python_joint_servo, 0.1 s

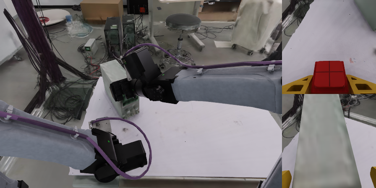R joints 49 103 74 -9 17 12, 365 43 165, 71 39 -59, 48 -88 0, 92. L joints -69 96 44 -38 -53 -86, 208 128 44, 74 28 -61, 31 -95 -6, 33. Camera -71 -9 552, 71 2 -70, 2 -100 0
right.servo_j([0.860, 1.792, 1.298, -0.164, 0.295, 0.216])
right.gripper.move(0.092)
left.servo_j([-1.209, 1.679, 0.763, -0.665, -0.918, -1.500])
left.gripper.move(0.033)

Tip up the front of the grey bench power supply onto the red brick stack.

right.servo_j([0.851, 1.837, 1.287, -0.098, 0.252, 0.185])
right.gripper.move(0.093)
left.servo_j([-1.248, 1.740, 0.758, -0.654, -1.126, -1.638])
left.gripper.move(0.000)
